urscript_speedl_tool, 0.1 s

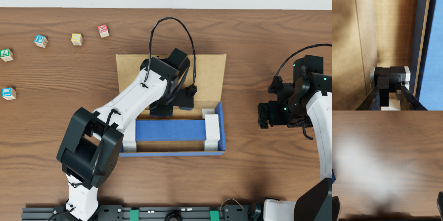R 332 750 221, 1 100 1, 100 -1 3, 93. L 5 821 287, 1 100 2, 2 2 -100, 22. Camera 903, 2 95 32, 100 -2 0

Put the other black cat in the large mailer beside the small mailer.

speedl(in_tool([0.000, 0.000, 0.000, 0.00, 0.00, 0.00]), a=5) # right
rq_move(0) # right
speedl(in_tool([0.001, -0.001, 0.008, 0.00, 0.00, 0.00]), a=5) # left
rq_move(230) # left
